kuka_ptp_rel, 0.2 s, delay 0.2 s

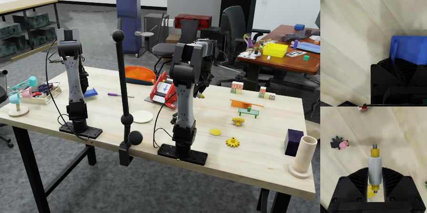R joints -4 81 72 -68 -14 -63, 291 -222 144, 23 23 -94, 86 -50 9, 26. L joints 33 104 77 -63 1 -14, 271 429 47, -1 -2 -100, 75 -66 0, 4. Camera -879 -484 740, 81 31 -49, 36 -93 0

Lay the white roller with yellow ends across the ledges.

R: PTP_REL {A1 6.03, A2 8.85, A3 12.90, A4 -1.86, A5 2.65, A6 2.09}
R: GRIP(0.0)
L: PTP_REL {A1 -3.23, A2 -1.81, A3 -1.83, A4 0.03, A5 -0.02, A6 10.32}
L: GRIP(0.0)
